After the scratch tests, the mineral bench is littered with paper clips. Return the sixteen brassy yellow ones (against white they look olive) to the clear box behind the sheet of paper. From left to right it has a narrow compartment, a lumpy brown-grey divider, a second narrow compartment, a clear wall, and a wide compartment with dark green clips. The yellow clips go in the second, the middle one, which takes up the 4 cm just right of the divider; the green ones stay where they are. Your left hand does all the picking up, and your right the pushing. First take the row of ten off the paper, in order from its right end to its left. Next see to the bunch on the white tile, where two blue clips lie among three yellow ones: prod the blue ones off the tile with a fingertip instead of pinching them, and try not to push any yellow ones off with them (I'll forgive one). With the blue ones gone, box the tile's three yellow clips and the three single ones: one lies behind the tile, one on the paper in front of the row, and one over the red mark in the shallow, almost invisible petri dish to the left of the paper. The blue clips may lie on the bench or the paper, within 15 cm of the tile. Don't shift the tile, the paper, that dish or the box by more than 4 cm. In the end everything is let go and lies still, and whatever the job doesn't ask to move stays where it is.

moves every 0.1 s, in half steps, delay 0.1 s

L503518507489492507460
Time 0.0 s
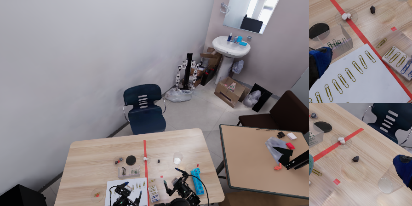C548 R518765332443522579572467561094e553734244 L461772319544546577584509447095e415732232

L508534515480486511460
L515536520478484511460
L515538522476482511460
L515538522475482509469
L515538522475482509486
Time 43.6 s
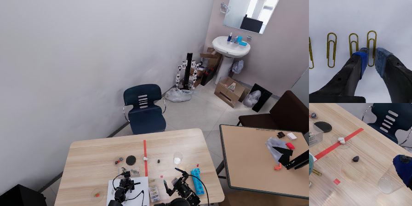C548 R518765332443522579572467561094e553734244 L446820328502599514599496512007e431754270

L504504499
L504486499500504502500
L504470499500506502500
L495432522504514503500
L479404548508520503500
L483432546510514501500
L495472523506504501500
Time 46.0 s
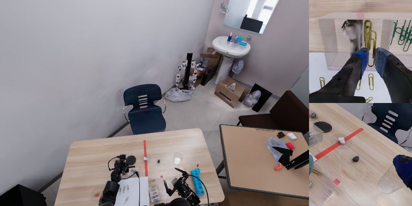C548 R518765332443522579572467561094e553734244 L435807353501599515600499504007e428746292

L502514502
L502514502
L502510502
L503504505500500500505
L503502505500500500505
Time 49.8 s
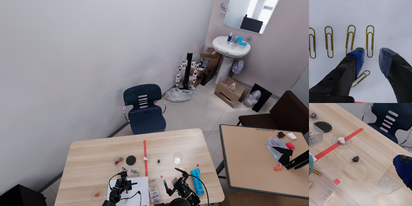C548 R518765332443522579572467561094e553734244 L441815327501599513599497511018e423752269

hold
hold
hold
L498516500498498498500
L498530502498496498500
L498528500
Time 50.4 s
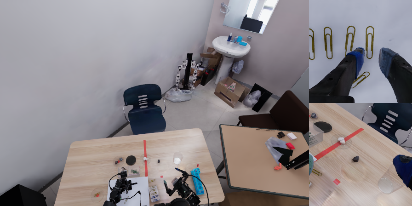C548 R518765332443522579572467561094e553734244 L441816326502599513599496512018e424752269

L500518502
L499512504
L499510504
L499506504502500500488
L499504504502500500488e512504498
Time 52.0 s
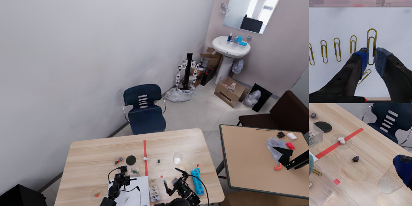C548 R518765332443522579572467561094e553734244 L441806333504599516600496502007e422751273

L494498497
L494498499
L494498499
L496500499
hold
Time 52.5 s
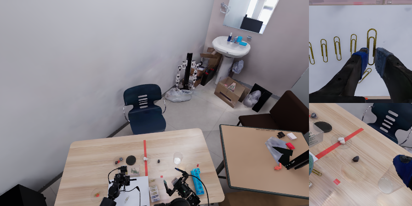C548 R518765332443522579572467561094e553734244 L440806332504599515600496501007e422751274

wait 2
L494492527
L490482557500498502500
L487476575
L494490570500498500500
L492506559
L495510550500498500500e507480549
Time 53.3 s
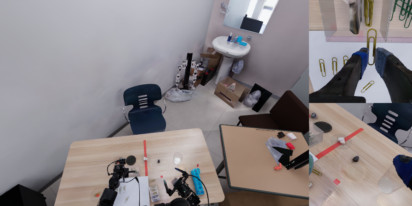C548 R518765332443522579572467561094e553734244 L437803346501599515600498503007e424749284

L496508540e504480541
L494504529499498504500
L496510516
L505516507
L504518501
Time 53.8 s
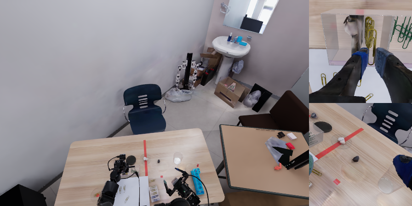C548 R518765332443522579572467561094e553734244 L435806353501599514600499504007e426746292

L506516503
L506516503
L504514503
L504508503
L503506505500500498505
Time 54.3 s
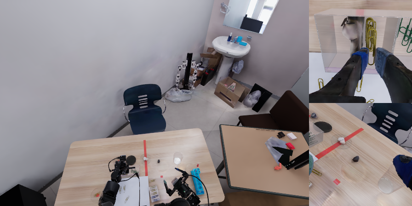C548 R518765332443522579572467561094e553734244 L435810352501599514600499505007e427746293

L505504505502500498505
L505502505
L506500503
L506498503
L504500503
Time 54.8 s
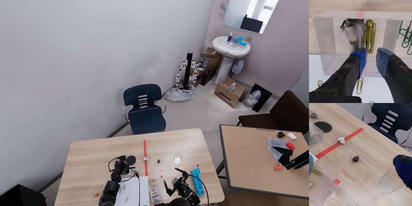C548 R518765332443522579572467561094e553734244 L435810353501599515600499504011e428746293

hold
L504500503
hold
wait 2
L501470496500500500508
L499440492500502500508
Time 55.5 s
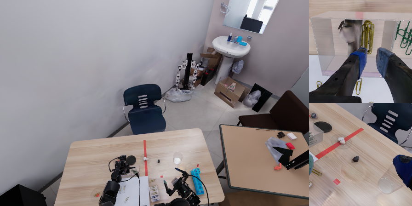C548 R518765332443522579572467561094e553734244 L436810353501599514600498504013e427746292

L494456469500506500500
L492490440500506500500
L496508429496506497500
L495516435498508498500
L494522443500508498500e469496451
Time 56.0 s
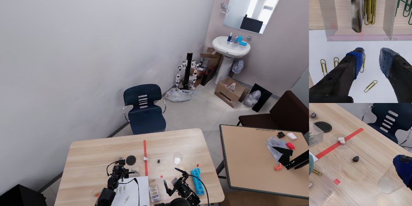C548 R518765332443522579572467561094e553734244 L436805342503599514600497500019e421748283

L494528441498506500500e470494457
L493516463
L500516472498504500500
L497518475
L494522471496504499500
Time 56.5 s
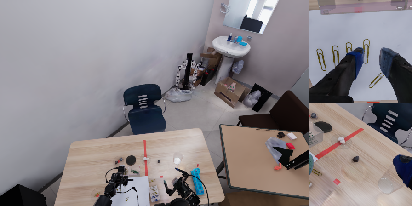C548 R518765332443522579572467561094e553734244 L435809332504599514600496497019e416747274

L495516477
L494512483
L494512483498504500500
L498510486
L496510485
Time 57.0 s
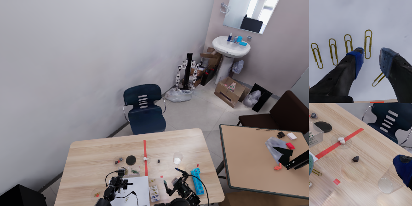C548 R518765332443522579572467561094e553734244 L435813328505599513600495494019e416748271

L496510485
L495508489
L497504493
L496502497
L496500497
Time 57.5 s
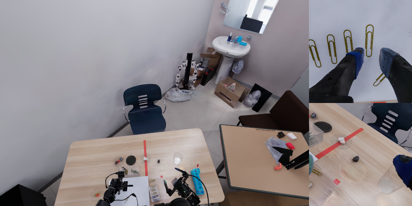C548 R518765332443522579572467561094e553734244 L435814326505599512600495494019e416748269

L496500497
L496500497
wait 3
L502516502
L501530504
L502528502
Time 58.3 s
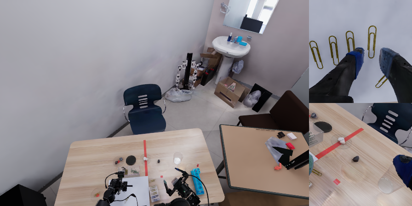C548 R518765332443522579572467561094e553734244 L434816326505599512600496493019e416748269

L503518505
L501512504
L502512502
L502508502500500500487
L502504502500500500487
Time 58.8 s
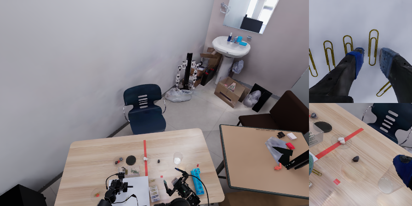C548 R518765332443522579572467561094e553734244 L434820326505599512600496494015e417749270

L506502501502500500494
L508502501
L508504499
L506504499
L506484501500498500500
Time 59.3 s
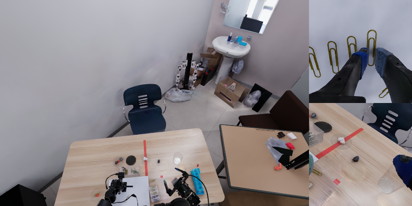C548 R518765332443522579572467561094e553734244 L433820326504599513600497494007e417749271

L506468503502494502500
L503432525504484503500
L496406546506474503500
L492430545508482501500
L492470525506494501500
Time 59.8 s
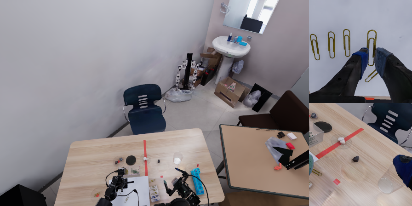C548 R518765332443522579572467561094e553734244 L436810328503599512600497504007e417748272

L490496501
L492498501
L490498501
L492498501
L492498499
L496498501
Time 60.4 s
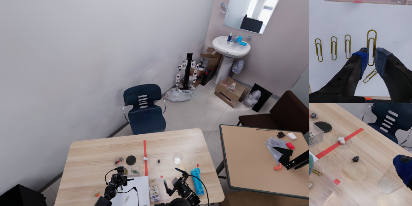C548 R518765332443522579572467561094e553734244 L436806332503599515600496506007e416748273

hold
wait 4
L502492529
L504484557500502500500
L508478574
L507494568500504502500
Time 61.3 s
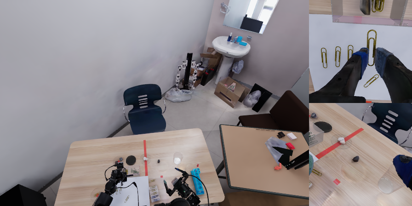C548 R518765332443522579572467561094e553734244 L434804339502599515600497507007e418747279

L506506559
L507510548498504500500
L505510539
L502508529
L504514513
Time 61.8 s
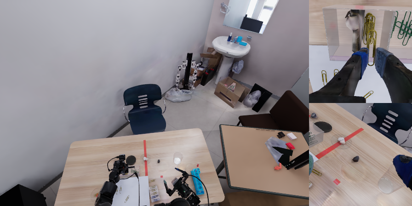C548 R518765332443522579572467561094e553734244 L435804352501599515600498505007e424745291

L504518503
L505520497e499496506
L504520499e499496506
L500516500
L500516500
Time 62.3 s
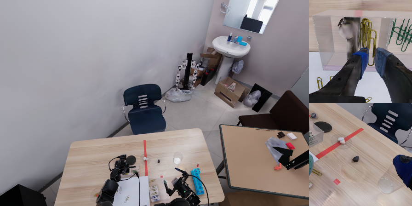C548 R518765332443522579572467561094e553734244 L437808353502599515600497504007e425744294

L502512500
L506508499500502500505
L506506501500502500505
L506504501
L504502501
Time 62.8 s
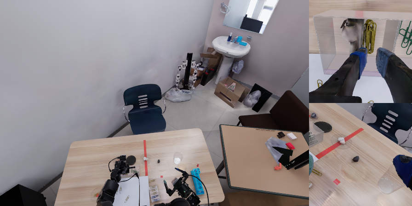C548 R518765332443522579572467561094e553734244 L435810353501599514600498505011e425744294

hold
hold
hold
hold
hold
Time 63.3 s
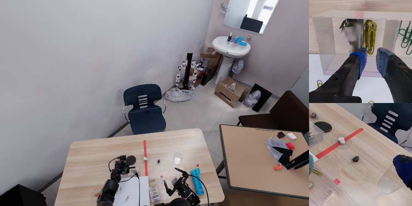C548 R518765332443522579572467561094e553734244 L436810353501599514600498505011e425744293

L501470496500502500506
L497438490500502500506
L487456466
L480492441
L481512423494502497500
L480516430
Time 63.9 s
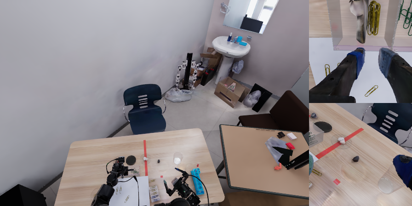C548 R518765332443522579572467561094e553734244 L434804345501599514600499502016e418745286

L480520439
L482526441498500498500
L487516462e478492471
L488514474e483492479
L487518476500502500500
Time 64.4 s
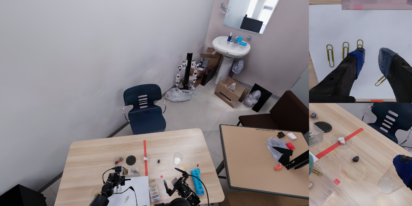C548 R518765332443522579572467561094e553734244 L430808333503599513600497502016e413745275

L492522469
L491516475
L493512481
L492508487
L492508487
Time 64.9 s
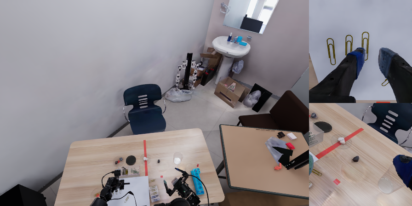C548 R518765332443522579572467561094e553734244 L429813327503599513600496501016e411744271

L492508487
L494508487
L493506489
L495502493
L494500497
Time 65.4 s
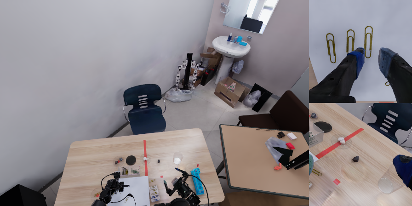C548 R518765332443522579572467561094e553734244 L428815325503599513600496501016e411744269

L496498499
L496498499
L496498499
L496500499
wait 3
L498514502500502500500
L499528504
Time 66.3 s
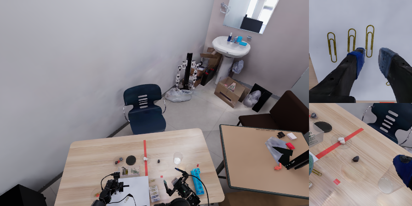C548 R518765332443522579572467561094e553734244 L427815325503599513600496501016e411744269

L500528500
L506518501
L504514501
L504514501
L504508501500502500489
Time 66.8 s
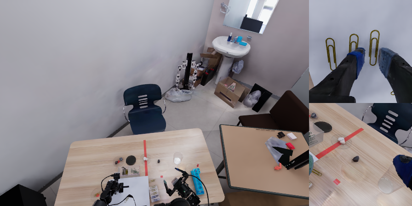C548 R518765332443522579572467561094e553734244 L427820324504599513600496501016e413745269

L504504503500502500489
L506504501500502500495
L506502499
L508502499
L508502499
L506486501500500500500
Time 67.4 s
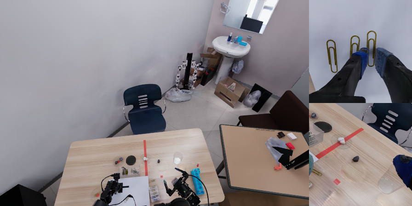C548 R518765332443522579572467561094e553734244 L426820325503599513600497501008e413746270

L506468501500498500500
L507432523504494501500
L506406543506490503500
L504432541508494501500
L499470524506498501500
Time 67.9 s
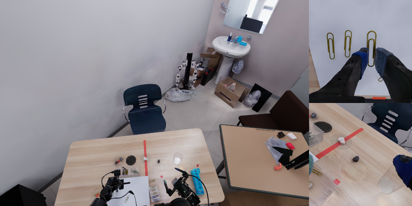C548 R518765332443522579572467561094e553734244 L429810327503599512600497504008e411744271

L492496499
L492498501
L492498499
L492498501
L494498499
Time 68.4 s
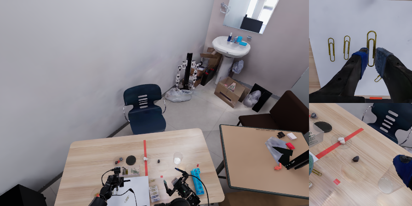C548 R518765332443522579572467561094e553734244 L430806330503599515600496504008e410744272

hold
hold
hold
hold
L508492527
L516482555
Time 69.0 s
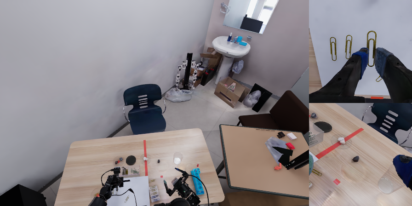C548 R518765332443522579572467561094e553734244 L429806331502599514600498505007e411744273

L517484549
L518492547
L520498555498502502500
L524492562
L519502551
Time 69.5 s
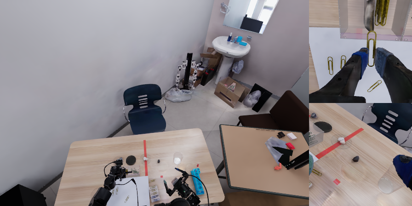C548 R518765332443522579572467561094e553734244 L433803345501599516600498505007e416744284

L514512540
L515512538
L514508530500502500500
L506512515
L503518505
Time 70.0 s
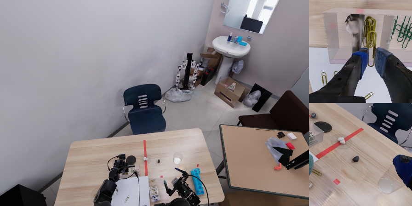C548 R518765332443522579572467561094e553734244 L435805353501599515600498505007e422743293

L504520501
L506518501
L506516501
L504516501
L506512501
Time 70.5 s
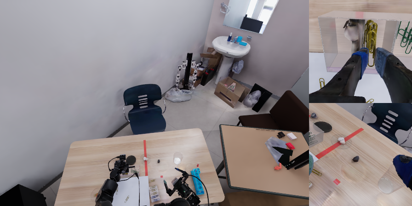C548 R518765332443522579572467561094e553734244 L435809354501599515600499505007e424744294

L506508501500502500505
L506506501500502500505
L506502501
L506500503
L506500503
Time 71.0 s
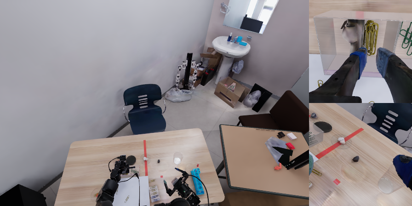C548 R518765332443522579572467561094e553734244 L435810353500599514600499505011e425744294

L506500503
L504500503
hold
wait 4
L495468491500502498508
L490438484500502498508
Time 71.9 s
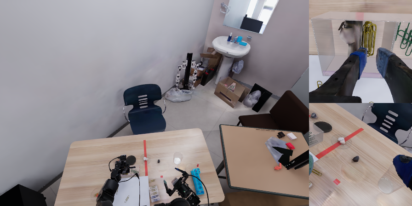C548 R518765332443522579572467561094e553734244 L436810353501599514600498504013e424744294

L477456464500504500500
L474490442500506498500
L470510425496506497500
L478506453
L481510461500504498500
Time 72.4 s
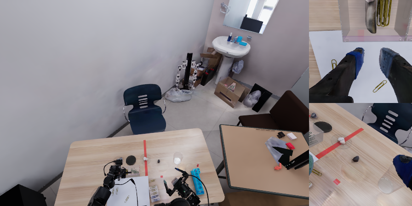C548 R518765332443522579572467561094e553734244 L430804342502599513600498500018e414743283

L477520450500506498500
L467528435496504499500
L478518456e476488466
L484514469500502498500e483488477
L484516471500504500500
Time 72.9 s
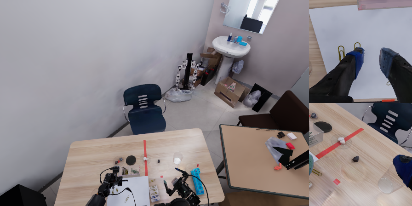C548 R518765332443522579572467561094e553734244 L426808332504599512600496496018e409742275

L487522466
L489516476498502500500
L489512480
L488510484
L490510484500502500500
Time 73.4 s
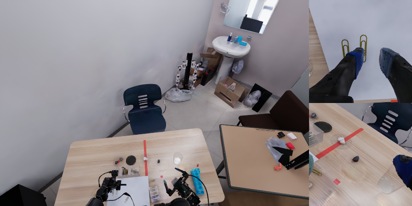C548 R518765332443522579572467561094e553734244 L423812327505599513600496493018e407741271

L490508486
L488508484
L490508486
L491504489
L493500495
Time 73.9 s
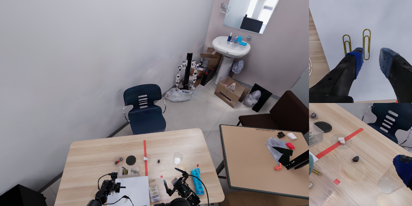C548 R518765332443522579572467561094e553734244 L422814324505599513600496491018e407741269

L494500499
L496500499
L496498499
L496498499
hold
hold
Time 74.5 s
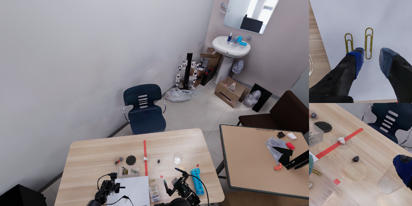C548 R518765332443522579572467561094e553734244 L421814324505599513600496492019e407741268

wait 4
L500516498
L499530496
L501530496
L505520497
L504516499
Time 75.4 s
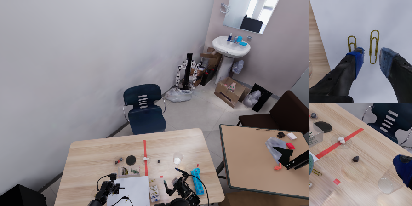C548 R518765332443522579572467561094e553734244 L420818323505599513600496493019e408742268

L504514499
L506510499498502500487
L504504501500502500487
L508504501500502498495
L510502499
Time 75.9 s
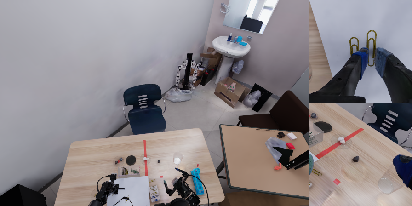C548 R518765332443522579572467561094e553734244 L419820323504599513600497493008e409742269

L510502501
L508502501
L508486501500498500500
L508468499500494502500
L513432520504482503500
L515406538506470503500
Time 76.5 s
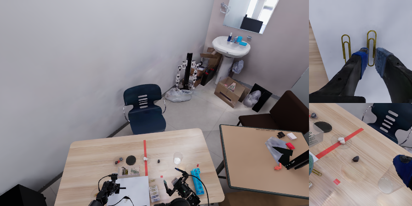C548 R518765332443522579572467561094e553734244 L422816323504599512600497497008e408742269

L513432538508482501500
L503470523508496501500
L492496501
L490498499
L490498499
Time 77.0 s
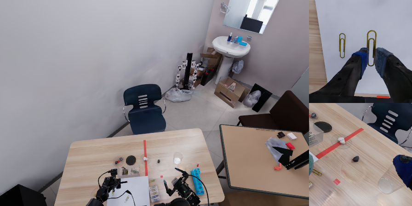C548 R518765332443522579572467561094e553734244 L425806328502599516600497507008e407741270

L490498499
L494498501
L498498502
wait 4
L514492526
L529486551498502500500
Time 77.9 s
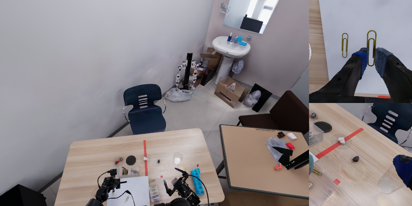C548 R518765332443522579572467561094e553734244 L424806328501599516600497507008e407741269

L535486555
L531492551
L530496557498504502500
L535492568
L530500561
